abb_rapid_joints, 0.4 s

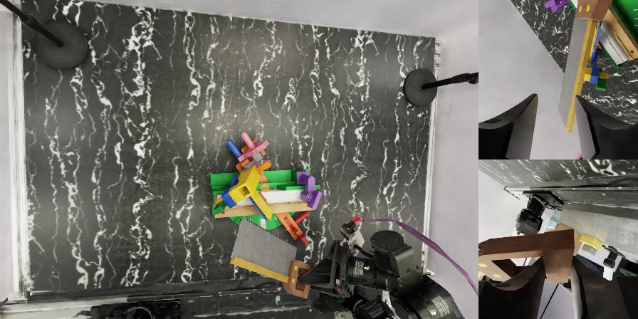R joints 22 74 52 -56 -43 65, 151 -91 157, -13 69 -72, -66 -60 -46, 25. L joints -79 75 89 -64 -24 74, 155 23 318, 51 -50 -70, -38 59 -71, 39. Camera 458 179 723, -6 -18 -98, 2 -98 18
T_ROB_R: MoveAbsJ [22.0,74.2,52.2,-56.5,-43.3,65.4], vmax, fine, tool0;
T_ROB_R: g_MoveTo 24.8;
T_ROB_L: MoveAbsJ [-79.0,75.1,89.2,-64.0,-24.2,73.6], vmax, fine, tool0;
T_ROB_L: g_MoveTo 38.5;

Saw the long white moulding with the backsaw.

T_ROB_R: MoveAbsJ [21.7,74.7,52.9,-57.3,-46.5,65.6], vmax, fine, tool0;
T_ROB_R: g_MoveTo 0.0;
T_ROB_L: MoveAbsJ [-82.4,71.9,74.3,-51.7,-25.9,83.2], vmax, fine, tool0;
T_ROB_L: g_MoveTo 39.8;
